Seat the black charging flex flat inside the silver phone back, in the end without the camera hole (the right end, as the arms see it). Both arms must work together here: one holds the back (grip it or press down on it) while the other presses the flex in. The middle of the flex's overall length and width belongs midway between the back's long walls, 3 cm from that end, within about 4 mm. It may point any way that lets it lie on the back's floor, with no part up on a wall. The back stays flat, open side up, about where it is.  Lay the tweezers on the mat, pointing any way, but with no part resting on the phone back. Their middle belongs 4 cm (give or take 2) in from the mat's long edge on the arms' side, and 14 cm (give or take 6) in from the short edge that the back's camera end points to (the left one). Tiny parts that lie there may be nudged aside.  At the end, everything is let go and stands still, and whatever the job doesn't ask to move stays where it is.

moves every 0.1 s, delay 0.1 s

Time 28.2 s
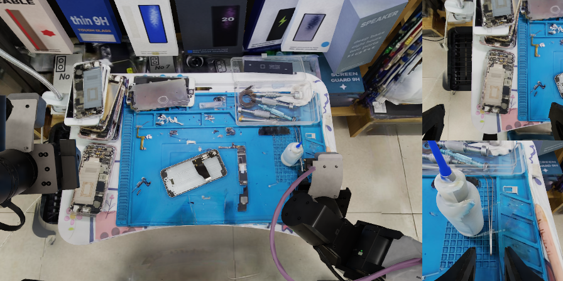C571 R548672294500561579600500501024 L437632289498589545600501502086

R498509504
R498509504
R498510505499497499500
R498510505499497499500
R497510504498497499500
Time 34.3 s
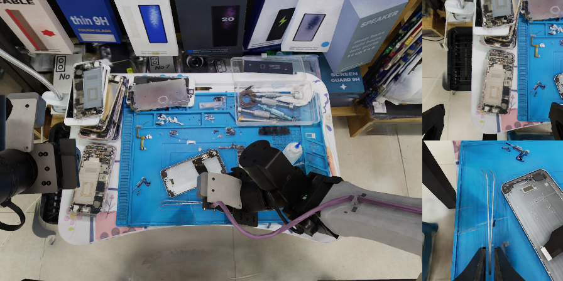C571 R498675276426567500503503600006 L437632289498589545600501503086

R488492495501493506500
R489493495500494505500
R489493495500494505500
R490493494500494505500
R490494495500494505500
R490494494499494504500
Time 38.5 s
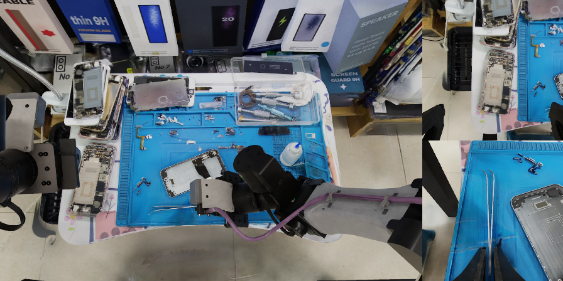C571 R493679275420559496495500600007 L437632289498589545600501503086

R510511498498502496500
R510510498498502496500
R510511498497502496500
R510510498497502496500
R509510498497502496500
R509510498497502495500
R509510498497502496500
R510510498497502496500
R510510499497502496500
R509510498497502496500
R509510498497502496500
R509510498497502496500
R509510498497502496500
R509510498497502496500
R509510498498502496500
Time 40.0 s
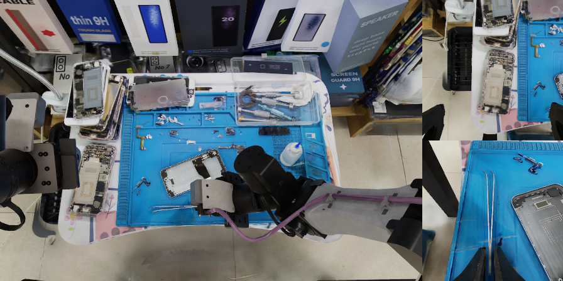C571 R493679275419559496495500600007 L437632289498589545600501503086

R500500500500500500500
R500500500
hold
hold
R500500500500500500514
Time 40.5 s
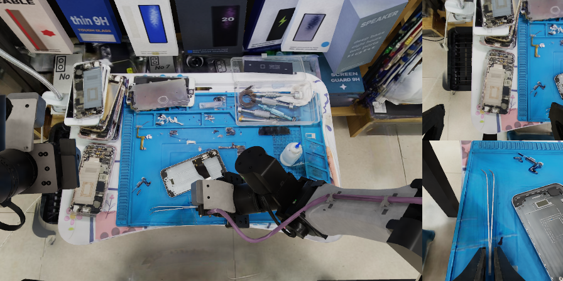C571 R493679275419559496495500600007 L437632289498589545600501503086

R500500500500500500514
R500500500500500500510
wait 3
R500494500
R501488500
R503473501
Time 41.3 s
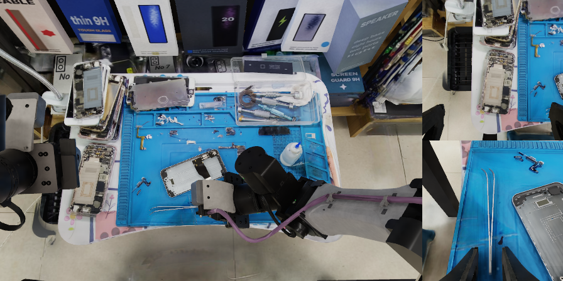C571 R493680275419559496495500600019 L437632289498589545600501503086

R505460502
R508445507501500495514
R511438511502499489514
R516440513501498482522
R525448511500498477515
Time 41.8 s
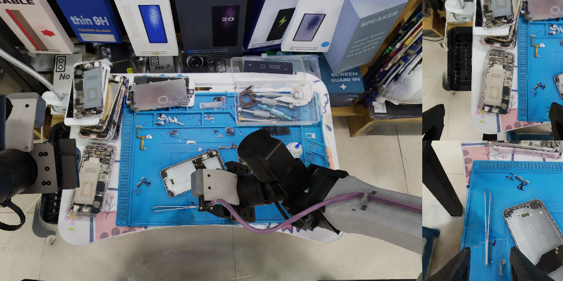C571 R495664277422563496495500600036 L437632289498589545600501503086

R531465505498498475517
R533476500497498475510
R529484496497499480509
R523488497499499485500
R517493497499499490500
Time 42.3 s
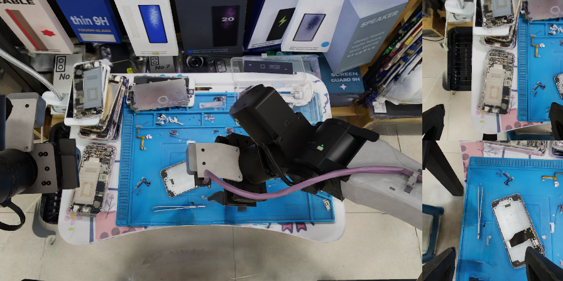C571 R500649282436577495493501600058 L437632289498589545600501503086

R512495499500500494500
R506494502501500497500
R503493503
R501492504
R500491505503500501500
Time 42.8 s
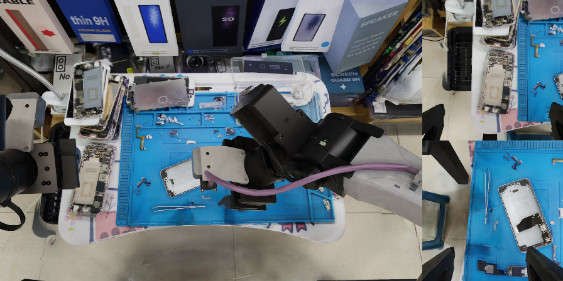C571 R504650280444582491492505600060 L437632289498589545600501503086

R499491505503500501500
R499490506503500501500
R499490505503500501500
R499490505503500501500
R499491505503501501500
R499490505503501501500
R499490505503501501500
R499490505503500501500
R499490505503500501500
R499490505503500501500
R499490505503500501500
R499490505503501501500
R499491505503501501500
R499494503
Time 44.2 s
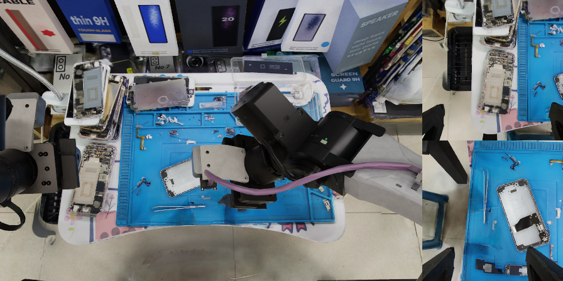C571 R504649280444582492492504600060 L437632289498589545600501503086

R500494502
R499494502
R499494502
R499494501
R499494501
R499494501
R499494501
R499494501
R499495501
R500495501
R500496500
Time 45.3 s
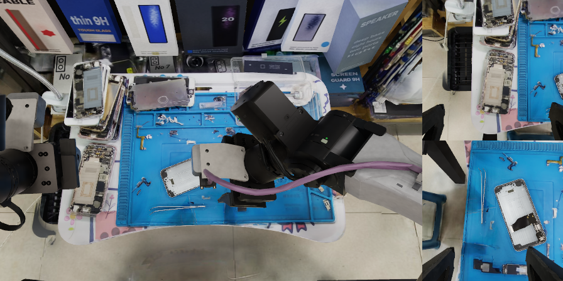C571 R504649281444583494493503600060 L437632289498589545600501503086

R500496500
R500496500
R500496500
R500496500
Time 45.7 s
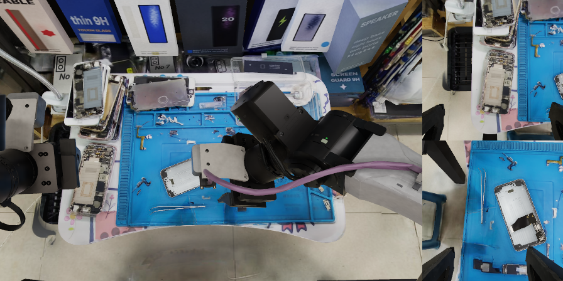C571 R504649281444583494493503600060 L437632289498589545600501503086

done
